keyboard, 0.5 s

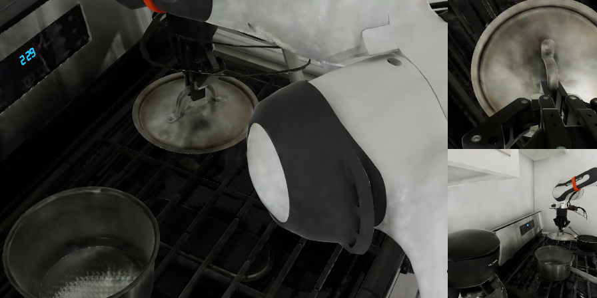R -42 630 801, 0 100 2, 51 2 -86, 10. Camera 801, 0 68 73, 100 0 0

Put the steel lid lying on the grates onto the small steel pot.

> r1 x10
